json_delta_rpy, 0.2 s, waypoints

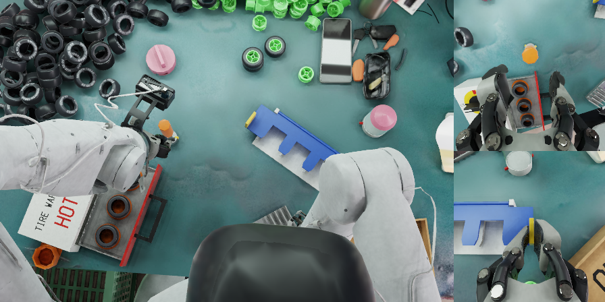R 316 -227 57, 71 -44 -56, -53 -85 0, 6. L 385 193 174, 36 -16 -92, -41 -91 0, 55. Camera 167 31 1299, 17 1 -99, 7 -100 0

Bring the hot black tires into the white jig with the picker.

{"right": {"position": {"x": 0.0, "y": -0.2, "z": 0.2}, "grip": 0.00}, "left": {"position": {"x": 10.2, "y": -5.4, "z": 0.2}, "rotation": {"roll": -0.4, "pitch": -0.2, "yaw": -0.4}, "grip": 0.47}}
